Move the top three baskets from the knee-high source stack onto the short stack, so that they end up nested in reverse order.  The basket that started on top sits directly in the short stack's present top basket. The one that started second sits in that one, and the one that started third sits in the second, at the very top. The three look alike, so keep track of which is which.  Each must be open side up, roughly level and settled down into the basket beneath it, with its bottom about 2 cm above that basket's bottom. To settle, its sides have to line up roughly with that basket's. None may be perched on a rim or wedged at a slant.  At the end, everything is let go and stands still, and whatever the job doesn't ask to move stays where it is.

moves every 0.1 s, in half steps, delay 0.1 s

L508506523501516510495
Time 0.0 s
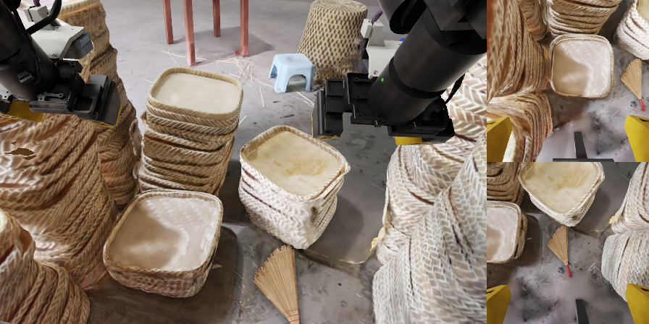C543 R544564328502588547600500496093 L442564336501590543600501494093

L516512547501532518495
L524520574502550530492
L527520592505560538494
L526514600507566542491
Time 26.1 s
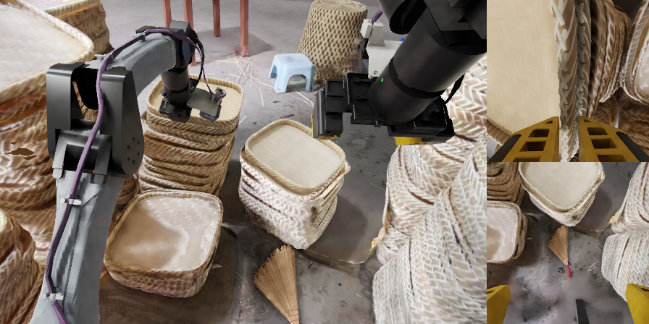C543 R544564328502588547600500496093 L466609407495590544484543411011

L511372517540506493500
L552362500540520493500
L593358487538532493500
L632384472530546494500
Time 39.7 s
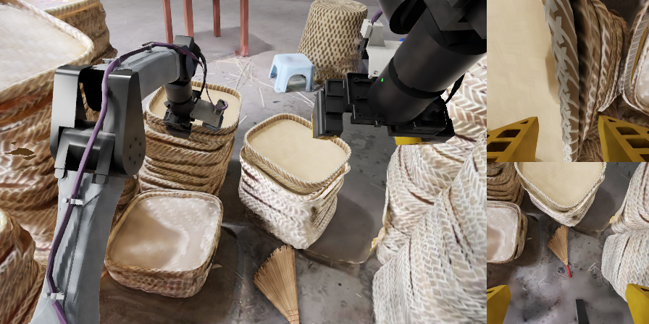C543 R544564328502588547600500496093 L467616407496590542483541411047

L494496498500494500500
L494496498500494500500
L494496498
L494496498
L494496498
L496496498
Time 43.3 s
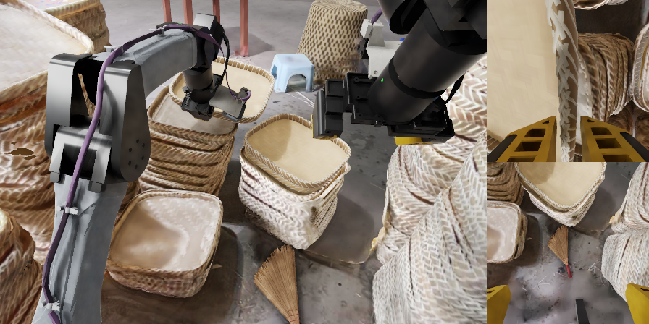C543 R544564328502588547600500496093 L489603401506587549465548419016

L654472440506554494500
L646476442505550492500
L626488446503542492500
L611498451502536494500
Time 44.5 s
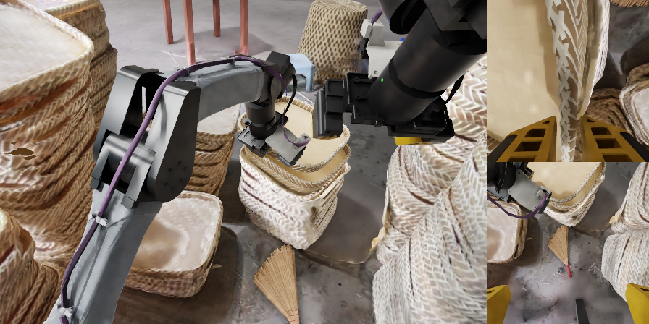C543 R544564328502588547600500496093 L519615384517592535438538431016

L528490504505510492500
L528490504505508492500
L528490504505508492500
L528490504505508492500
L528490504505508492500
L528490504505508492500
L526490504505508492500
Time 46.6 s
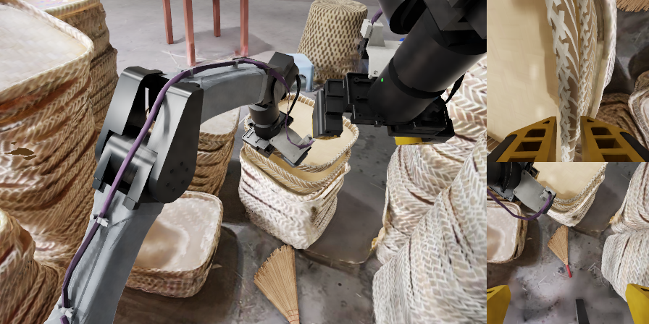C543 R544564328502588547600500496093 L523615384521591537437541434016

L500494502
L500514502498500502500
L500528502496498502500
L500540502494498504500
L498538502494498504500
L498540500492498505500
L498534500494498504500
L498530500496498504500
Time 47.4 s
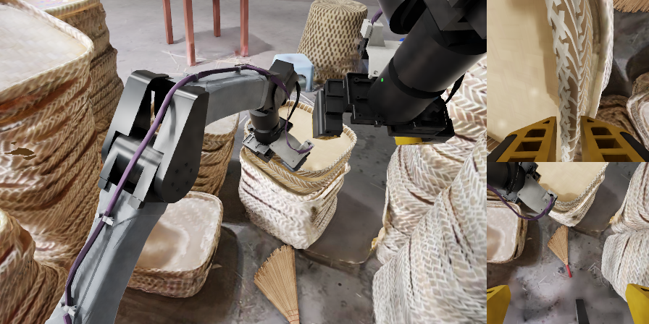C543 R544564328502588547600500496093 L523620384520592534436539433015

L498528502496498504500
L498528502496498504500
L498532502494498506500
L498530500494496506500
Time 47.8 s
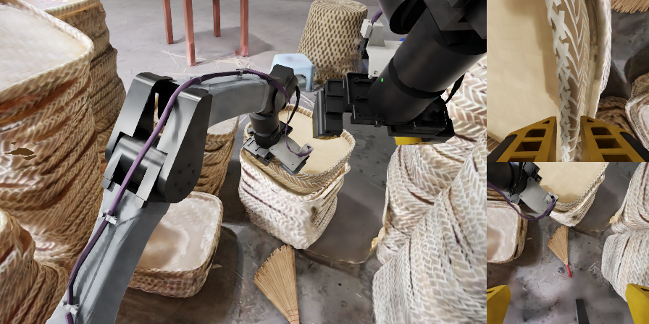C543 R544564328502588547600500496093 L523623384519593533436537433015

L498522502498496504532
L496520498496498504532
L496520498496498504518
L494522494494498506500
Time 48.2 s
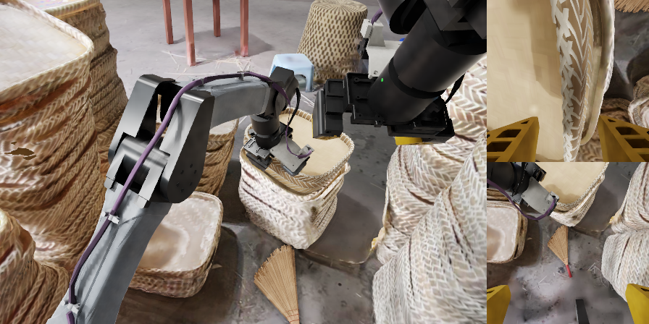C543 R544564328502588547600500496093 L524623385520592534436539433046

L493522492494496506500
L491522493494496506500
L491522493492498507500
L491524493492498507500
L491524493492496507500
L491522493492496507500
L491520493494498506500
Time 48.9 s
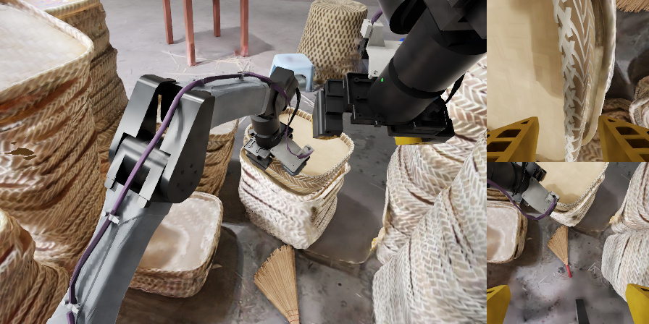C543 R544564328502588547600500496093 L524623385520592534436539433046

L491520493494498506500
L491520493494496506500
L491520491492496507500
L491520491492498507500
L491496491496498504500
L491474493500498500500
L491442493506498496500
L493412492511498491500
L485380485513500489500
L478356480515500489500
L467366468510498493500
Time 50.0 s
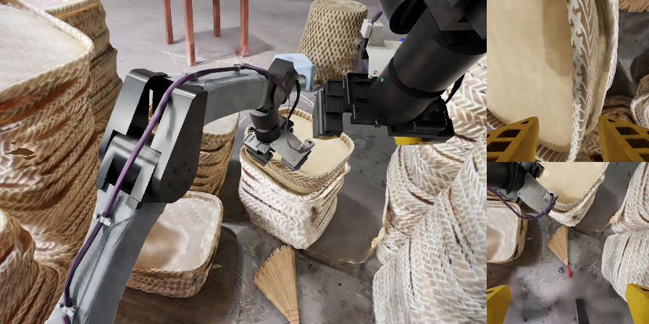C543 R544564328502588547600500496093 L524612385525589540438546436046

L454392453
L458442455492498505500
L463480463489498507500
L470498474489498507500
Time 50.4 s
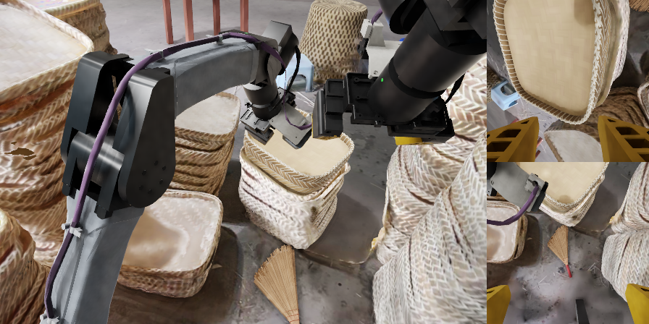C543 R544564328502588547600500496093 L522598381528586543439550439046

L472500480490498507500
L473498482490498505500
L473498484492496505500
L475496484492496505500
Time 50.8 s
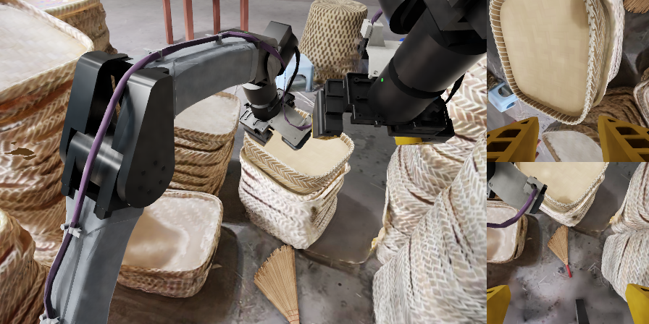C543 R544564328502588547600500496093 L522599380527586542438549439046

L473496486492496505500
L475494488492496505500
L475494488494496504500
L475492488494496504500
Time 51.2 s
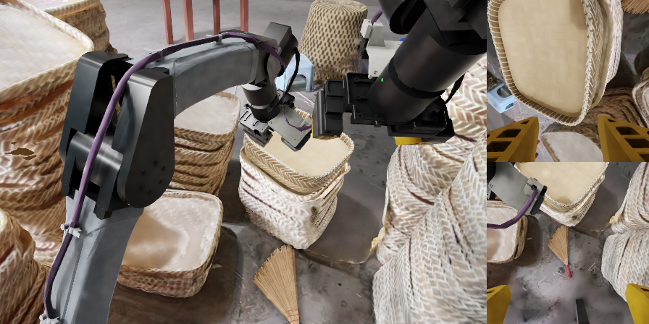C543 R544564328502588547600500496093 L522599380527587542438549438046

L475492488494496504500
L475492488494496504500
L475492488494496504500
L475492488494496504500
L475492488494496504500
L477492490494496504500
L481488493
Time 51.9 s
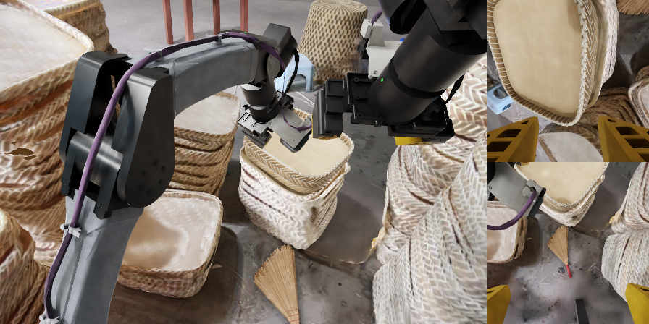C543 R544564328502588547600500496093 L520600379525588539438546437046

L490486497
L494482500
L496480502
L496480504
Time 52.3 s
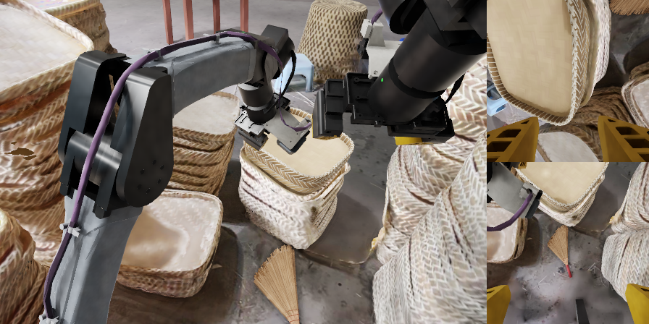C543 R544564328502588547600500496093 L519601378524590538437544435046

L498480504
L498480504506498498500
L498480504506498498500
L498480504
L498482504
L498484504
L498486504
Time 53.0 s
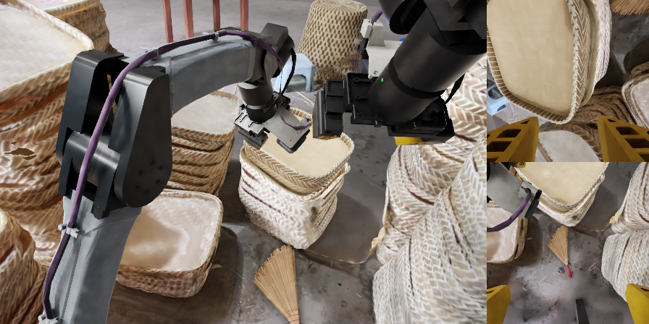C543 R544564328502588547600500496093 L519599378525589538438545436046

L498492504
L498498506
L498500506
L498502506
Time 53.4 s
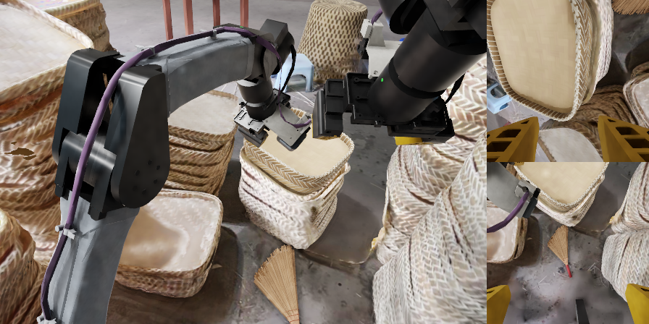C543 R544564328502588547600500496093 L519598378525589539438546436046

L498502506
L498502506
L498502506
L498500506
L498500506
L500500504
L500500504
L500502504
L500502504
L500500504
L500502504
L502502504
L500502504
L500502504
L500502504
L500502504
L500500504
hold
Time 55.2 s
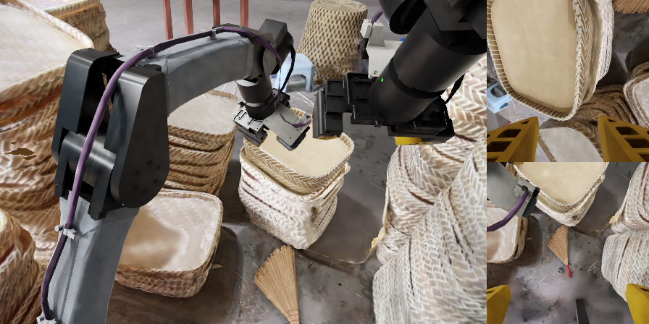C543 R544564328502588547600500496093 L519598378525588539438546436046

done
